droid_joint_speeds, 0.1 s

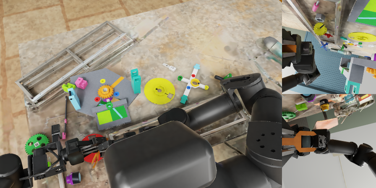R joints -63 -45 112 -119 31 -2 -30, 249 93 159, 12 99 9, 22 -12 97, 29. L joints -28 71 -57 -109 143 50 -12, 279 90 151, 1 -99 -12, 21 -12 97, 14. Camera 12 44 877, 48 -18 -86, -35 -94 0

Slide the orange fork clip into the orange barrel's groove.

[0.00, 0.01, 0.00, 0.00, 0.00, 0.00, 0.00, 0.77, 0.00, 0.00, 0.00, 0.00, 0.00, 0.00, 0.00, 1.00]
